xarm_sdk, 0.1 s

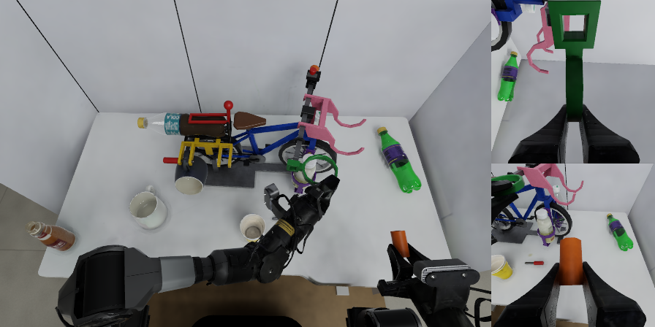R 125 -294 293, 88 9 -47, 10 -99 0, 24. L 254 -170 320, 74 -68 3, 1 6 100, 12. Camera 1 -6 850, 49 2 -87, 3 -100 -1
right.set_servo_cartesian([125.0, -294.2, 293.3, -179.4, -62.3, 5.4])
right.set_gripper_position(200)
left.set_servo_cartesian([254.5, -169.8, 319.9, 88.3, 2.8, 47.3])
left.set_gripper_position(99)

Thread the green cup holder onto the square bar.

right.set_servo_cartesian([125.0, -294.2, 293.3, -179.4, -62.3, 5.5])
right.set_gripper_position(80)
left.set_servo_cartesian([254.5, -169.8, 313.8, 88.7, 1.4, 47.9])
left.set_gripper_position(0)
